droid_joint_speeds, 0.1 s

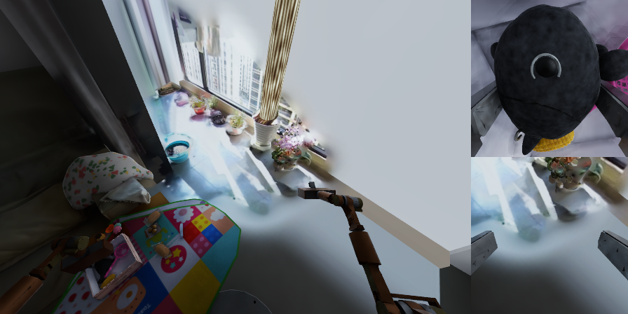R joints 114 -89 -68 -79 11 52 -8, 684 -440 199, 67 -1 -75, -1 -100 1, 84. L joints 82 83 -99 -73 -19 71 -33, 372 642 45, -1 -1 -100, 55 -84 0, 58. Base. Camera 168 -1 995, 70 -3 -71, -2 -100 2

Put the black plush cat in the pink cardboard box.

[0.00, 0.00, 0.00, 0.00, 0.00, 0.00, 0.00, 0.00, 0.00, 0.00, 0.00, 0.00, 0.00, 0.00, 0.00, 0.33, 0.000, 0.000, 0.00]
